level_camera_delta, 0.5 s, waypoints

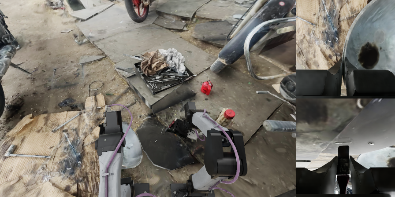R 138 735 368, -36 93 11, -38 -4 -92, 24. L -214 603 240, -56 71 43, 83 51 24, 4. Camera 763, 0 77 64, 100 -1 0

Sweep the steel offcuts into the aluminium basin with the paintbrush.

R502502500501500498476 L500500500500500500496
